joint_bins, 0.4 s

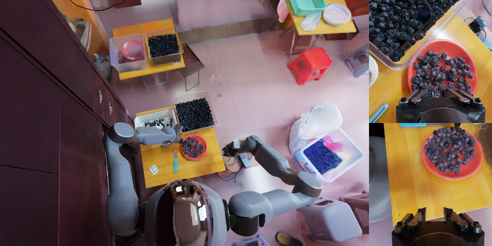R joints -33 26 -35 86 9 -3 -46, 340 -283 108, 2 42 -91, 100 -3 1, 33. L joints -17 -74 105 -75 -120 19 -4, 422 -29 81, 2 -40 -92, -60 -74 30, 16. Camera 73 -7 1459, 35 -1 -94, -4 -100 -1

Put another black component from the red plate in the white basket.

128 128 128 128 128 128 128 84 138 127 121 138 138 132 134 37
